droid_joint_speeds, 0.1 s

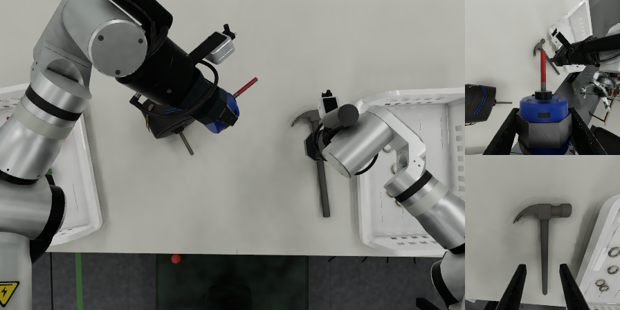R joints -46 -46 46 -86 -50 76 -55, 336 -218 86, 0 0 -100, 15 -99 0, 49. L joints -72 35 -31 -72 87 93 84, 389 37 303, -25 -53 -81, -49 -65 58, 70. Camera 303 -3 896, 1 1 -100, 2 -100 -1

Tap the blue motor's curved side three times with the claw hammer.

[0.02, 0.20, 0.05, 0.44, 0.10, -0.28, -0.21, 0.44, 0.00, 0.00, 0.00, 0.00, 0.00, 0.00, 0.00, 0.38]
